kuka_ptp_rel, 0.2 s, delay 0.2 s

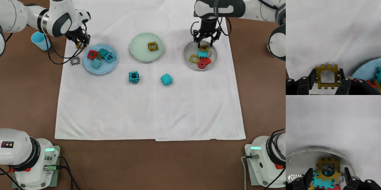R joints 15 46 5 -86 0 110 19, 562 -303 34, -36 -6 -93, 5 -100 5, 65. L joints -4 33 -12 -115 15 147 -11, 590 379 34, 3 3 -100, -26 -96 -3, 50. Camera -86 26 1031, 34 1 -94, -1 -100 -2

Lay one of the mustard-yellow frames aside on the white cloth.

R: PTP_REL {A1 -0.02, A2 0.04, A3 -0.01, A4 -0.30, A5 0.00, A6 0.35, A7 -0.03}
R: GRIP(65.1)
L: PTP_REL {A1 0.03, A2 -0.13, A3 0.00, A4 -0.17, A5 0.07, A6 0.28, A7 -0.06}
L: GRIP(30.3)
